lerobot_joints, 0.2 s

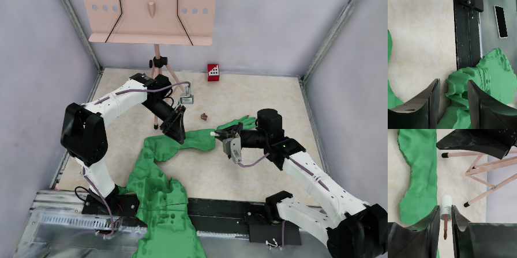R joints 25 55 38 -13 -51 -78, 224 -82 211, 15 93 -32, 65 15 75, 15. L joints -26 103 86 -72 63 45, 217 44 192, -39 -80 -44, -78 4 62, 36. Camera -157 -11 860, 52 2 -85, 6 -100 1
{"right_j1.pos": 24.9, "right_j2.pos": 55.0, "right_j3.pos": 37.6, "right_j4.pos": -13.3, "right_j5.pos": -51.1, "right_j6.pos": -78.5, "right_grip.pos": 16, "left_j1.pos": -26.3, "left_j2.pos": 102.8, "left_j3.pos": 85.7, "left_j4.pos": -71.5, "left_j5.pos": 63.0, "left_j6.pos": 45.4, "left_grip.pos": 40}

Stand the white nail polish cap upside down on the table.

{"right_j1.pos": 27.5, "right_j2.pos": 54.9, "right_j3.pos": 44.0, "right_j4.pos": -35.7, "right_j5.pos": -39.8, "right_j6.pos": -81.3, "right_grip.pos": 10, "left_j1.pos": -25.6, "left_j2.pos": 101.6, "left_j3.pos": 87.9, "left_j4.pos": -73.3, "left_j5.pos": 62.5, "left_j6.pos": 47.0, "left_grip.pos": 40}
